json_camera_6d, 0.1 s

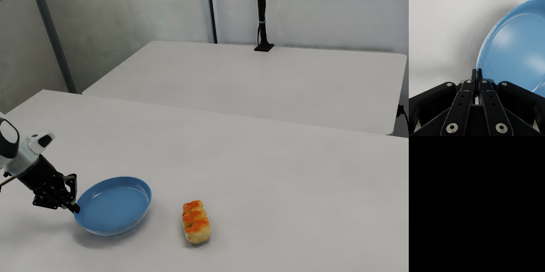R -326 183 1041, 51 71 50, 86 -48 -19, 3. Camera 736, -13 -82 -55
{"arm": {"position": [-0.326, 0.183, 1.041], "rotation": [-0.103, -0.521, 0.847, 0.857, -0.479, -0.190], "gripper": 0.003}}

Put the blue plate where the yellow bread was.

{"arm": {"position": [-0.334, 0.195, 1.037], "rotation": [-0.108, -0.545, 0.831, 0.847, -0.488, -0.210], "gripper": 0.000}}
